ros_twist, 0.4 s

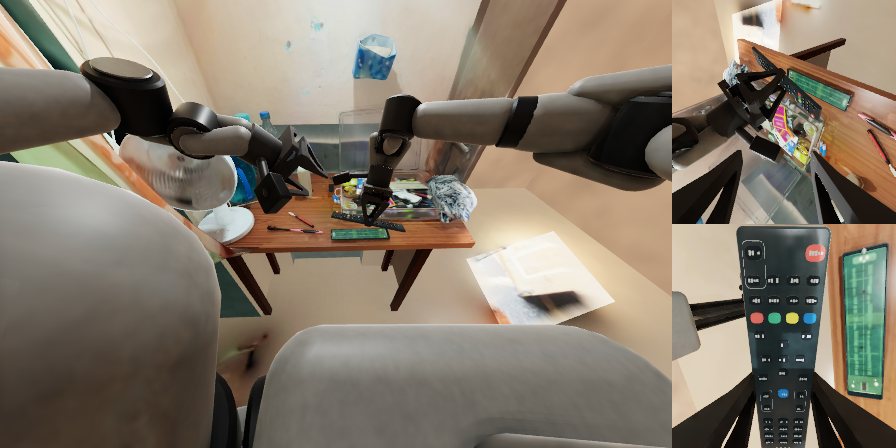R 423 -22 129, -38 18 -91, 91 -13 -40, 41. L 386 106 262, 26 -67 -70, -3 71 -70, 54. Base. Camera 64 62 461, 72 0 -70, 0 -100 0

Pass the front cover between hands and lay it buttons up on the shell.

right_twist: {linear: {x: 0.001, y: 0.021, z: -0.031}, angular: {x: -0.34, y: -0.36, z: 0.35}}
right_gripper: {position: 0.031}
left_twist: {linear: {x: -0.001, y: 0.000, z: 0.000}, angular: {x: 0.00, y: 0.01, z: 0.00}}
left_gripper: {position: 0.055}
cmd_vel: {linear: {x: 0.000, y: 0.000}, angular: {z: 0.000}}
